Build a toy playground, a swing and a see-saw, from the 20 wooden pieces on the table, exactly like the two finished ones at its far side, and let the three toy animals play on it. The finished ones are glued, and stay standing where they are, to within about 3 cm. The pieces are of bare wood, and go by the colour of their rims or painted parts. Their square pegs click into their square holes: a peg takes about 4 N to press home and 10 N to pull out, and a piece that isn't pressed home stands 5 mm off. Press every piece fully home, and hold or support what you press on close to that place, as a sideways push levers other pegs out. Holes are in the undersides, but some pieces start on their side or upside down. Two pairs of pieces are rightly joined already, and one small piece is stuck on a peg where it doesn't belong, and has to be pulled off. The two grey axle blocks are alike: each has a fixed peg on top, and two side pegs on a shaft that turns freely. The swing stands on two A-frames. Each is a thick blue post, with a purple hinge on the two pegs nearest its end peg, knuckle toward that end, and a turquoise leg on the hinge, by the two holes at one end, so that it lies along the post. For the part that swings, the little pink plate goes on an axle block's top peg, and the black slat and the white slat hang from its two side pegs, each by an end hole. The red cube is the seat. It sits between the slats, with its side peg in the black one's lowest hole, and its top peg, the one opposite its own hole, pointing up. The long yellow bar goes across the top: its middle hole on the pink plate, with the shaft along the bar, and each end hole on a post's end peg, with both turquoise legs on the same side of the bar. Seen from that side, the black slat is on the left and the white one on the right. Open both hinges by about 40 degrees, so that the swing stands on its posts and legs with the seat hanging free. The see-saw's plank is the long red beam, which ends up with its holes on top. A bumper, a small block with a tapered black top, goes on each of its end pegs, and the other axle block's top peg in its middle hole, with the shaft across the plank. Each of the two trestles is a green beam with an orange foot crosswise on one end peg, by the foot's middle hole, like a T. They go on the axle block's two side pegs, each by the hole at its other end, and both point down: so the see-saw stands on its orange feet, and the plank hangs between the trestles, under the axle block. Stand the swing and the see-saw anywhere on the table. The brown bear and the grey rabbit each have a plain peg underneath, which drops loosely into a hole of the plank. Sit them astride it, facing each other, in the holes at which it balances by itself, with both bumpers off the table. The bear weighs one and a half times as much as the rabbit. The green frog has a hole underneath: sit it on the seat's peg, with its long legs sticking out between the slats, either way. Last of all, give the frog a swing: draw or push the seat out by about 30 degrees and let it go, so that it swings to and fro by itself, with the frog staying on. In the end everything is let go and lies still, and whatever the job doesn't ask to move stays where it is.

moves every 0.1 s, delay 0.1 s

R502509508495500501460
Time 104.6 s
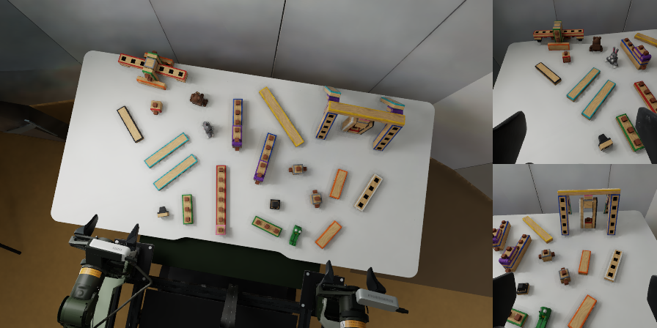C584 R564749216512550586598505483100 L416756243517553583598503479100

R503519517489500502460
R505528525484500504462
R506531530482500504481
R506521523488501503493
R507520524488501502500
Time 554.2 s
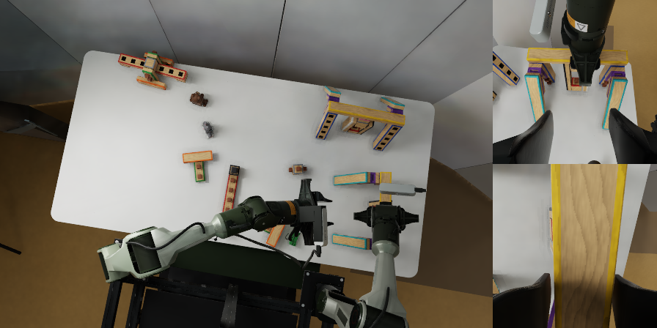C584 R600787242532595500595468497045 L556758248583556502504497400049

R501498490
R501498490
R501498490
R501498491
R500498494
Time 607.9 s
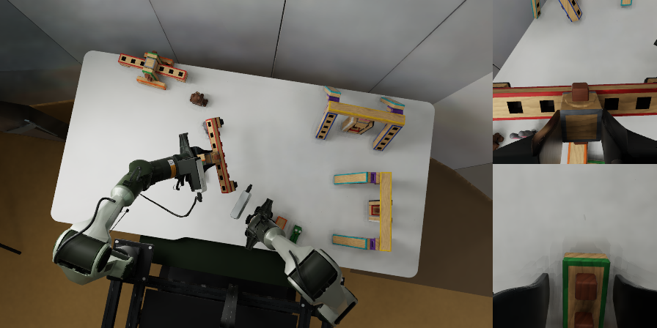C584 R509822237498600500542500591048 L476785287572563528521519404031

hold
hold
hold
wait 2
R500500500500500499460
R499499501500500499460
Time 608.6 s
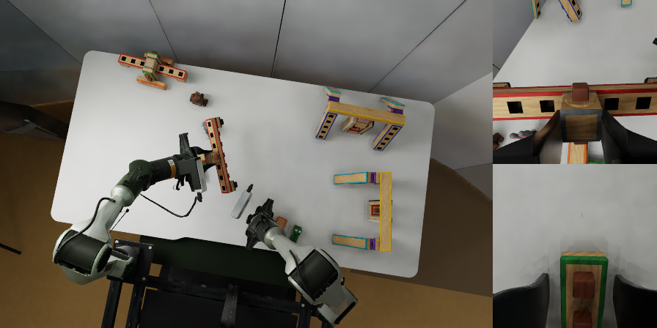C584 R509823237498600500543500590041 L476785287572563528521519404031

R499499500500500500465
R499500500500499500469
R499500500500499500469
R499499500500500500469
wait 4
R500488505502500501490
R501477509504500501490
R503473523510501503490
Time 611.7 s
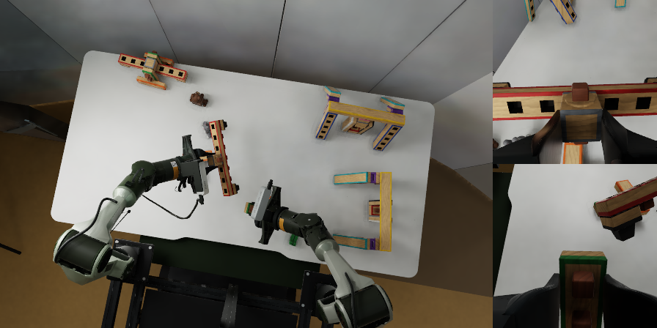C584 R502792246432571519521494598031 L480785283573564524516518403031

R499496491498498502490 L518517469495509502490
R499496495 L520517466495510502490
R499496496 L520517463495511503490
R499496496 L519518462495511503490
R499498497 L517517464495510503490
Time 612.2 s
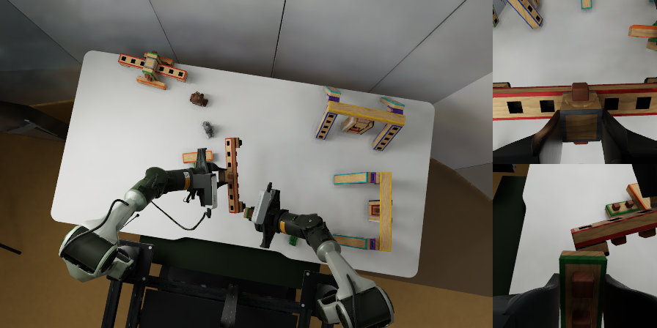C584 R501791245431570517520496598031 L488790271574567510502513401031

R500499498 L514518463494511503490
L512518464495510503490
L510516466495509503490
L508514470496508503490
L507511476497506502490
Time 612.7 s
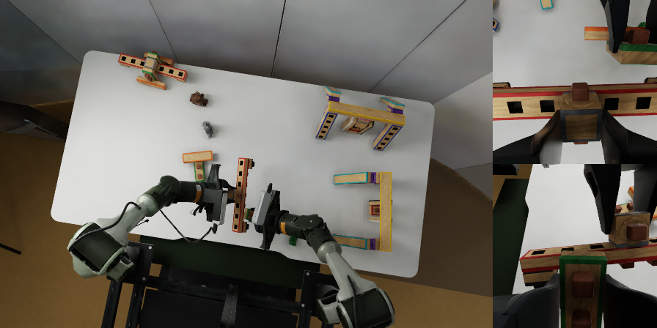C584 R501790245430569517519496598031 L493795259572569498490508401031

L505510480497505502490
L503510482497505502490
L502509485497504502490
L501508486498503502490
L501508486498503502490
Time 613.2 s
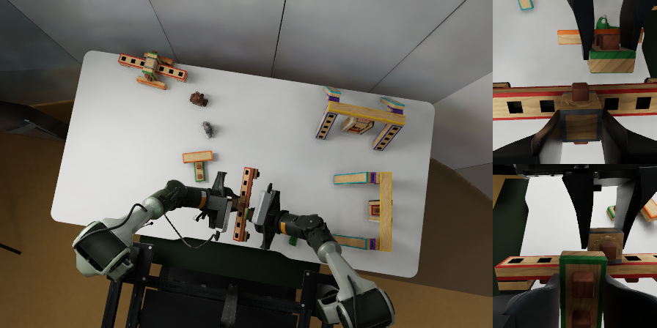C584 R501790245430570517519496598031 L495797253571570492484505402031

L501508486498503502490
L500508487498503502490
L500508490498502502490
L499507492
L498506494
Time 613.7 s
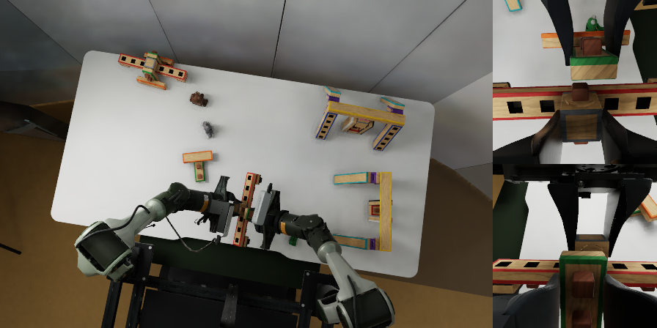C584 R501790245430570517519496598031 L496798249570571489480504402031

L498505496
L498505496
L498505496
L498504496
L499503498
hold
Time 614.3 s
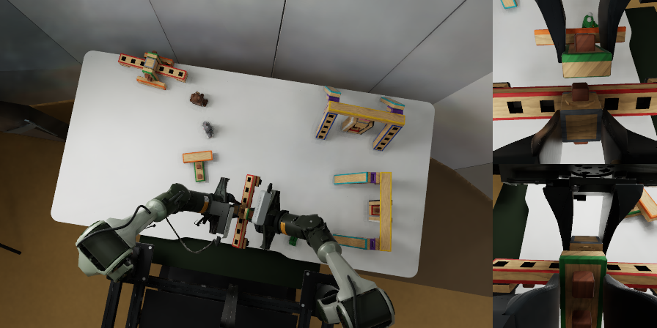C584 R501790245430570517519496598031 L496799248569571488479503402031

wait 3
R498502500
R496504501
R496505501
R496506502
R497506502
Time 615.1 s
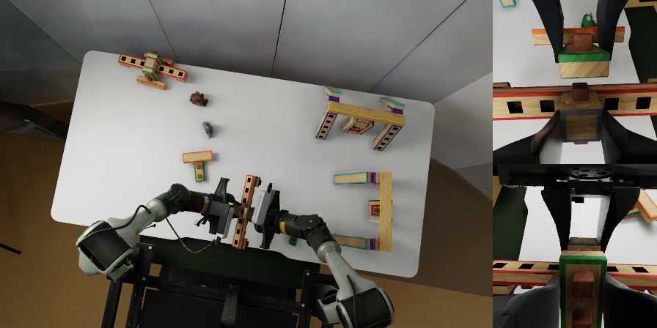C584 R501791245430569517520496598031 L496800248569571487479503402031

R498505502
R499504502
R499504502
R499504502
R499503502
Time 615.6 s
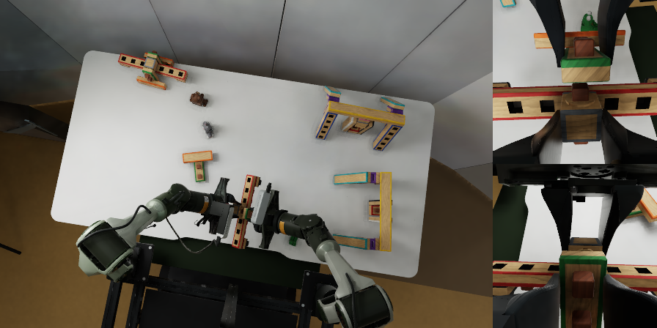C584 R500792245430569516519497598031 L496800248569571488479503402031

R499502502
R500501502
hold
hold
hold
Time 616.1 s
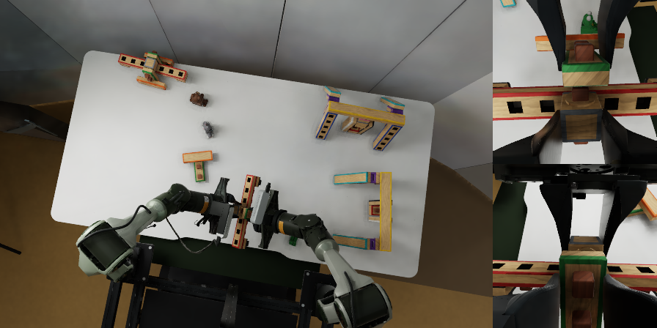C584 R500792245430570517520496598031 L496800248569571488480503402031

hold
R502498501
R503497501
R501499501
R499500500
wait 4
R500501502
R501501503500501501490
R499501501
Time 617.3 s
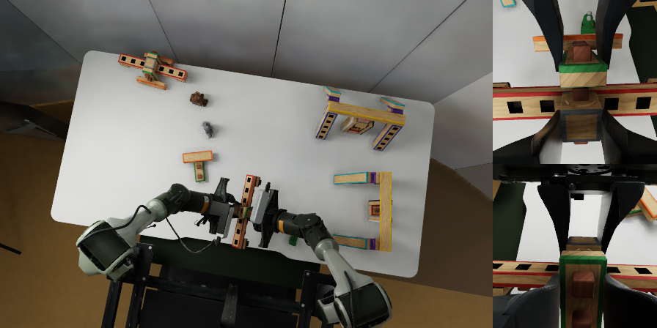C584 R500792245430570517519496598031 L496800248569571488480503402031

R498501500
R498502499
R499502498
R499502498
R499503498
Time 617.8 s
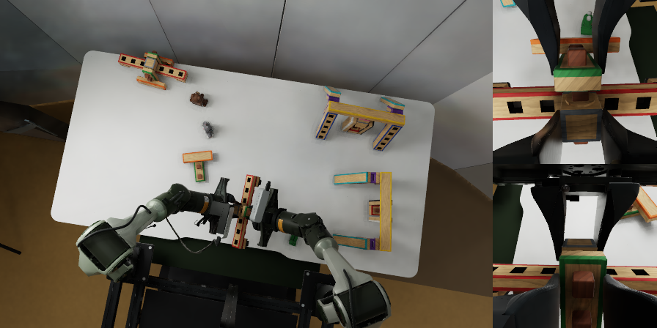C584 R500792246430569518521496598031 L496800248569571488480503402031

R498503498
R498503498
R498503498
R497503499
R498503498
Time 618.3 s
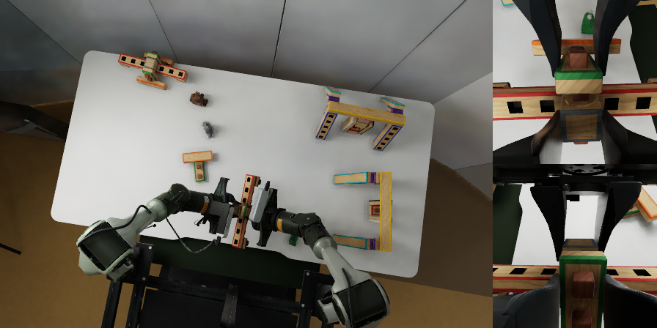C584 R499793246430569518521496598031 L495800248568572488480503402031

R498502498 L501498499
R498501497 L501498498
R498501497 L501498498
R498501497 L501498498
R499501498 L501498498
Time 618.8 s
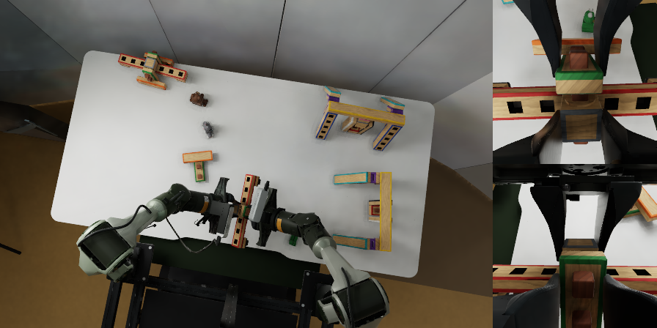C584 R499793246430569518521496598031 L495801248568572488480503402031

R499501498 L501498499
L501498499
L502497499
L502498499
L502498499
L502498499
L501498499
R502499499 L501498499
R504497498 L501498499
R505496498 L501498499
R506494498 L501498499
R507493497
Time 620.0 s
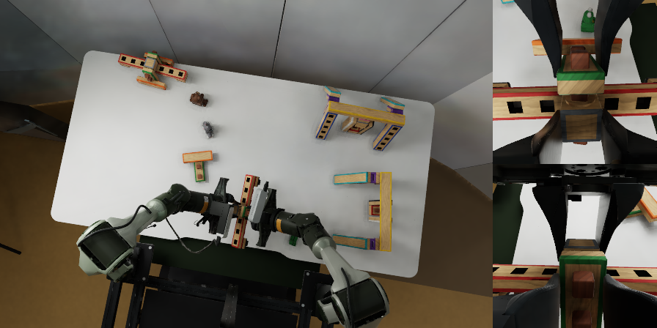C584 R499793246430569517520496598031 L495800248568572488480502402031

R507493497
R506494498
R504495499 L499502503
R503495500 L499502503
R503495500 L498502503
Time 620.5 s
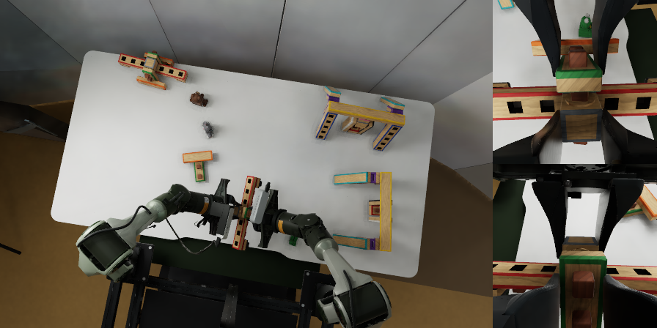C584 R500793245430570517520496598031 L496799247569571487479502402031

R503495500 L498503503
R502495499 L498503503
R501497499 L498503502
L498503502
L498503502
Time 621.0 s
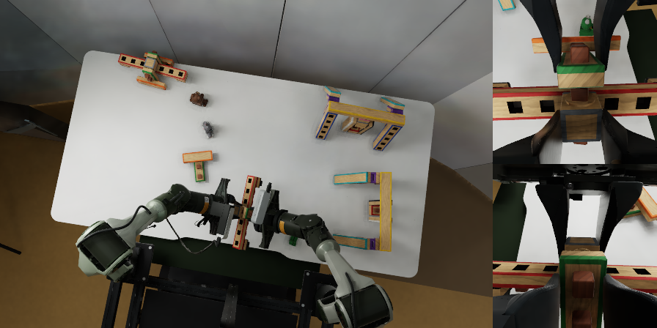C584 R501792245430569517520496598031 L496799247570571487479502402031

L498503502
L498503501
L498502501
L499502500
hold
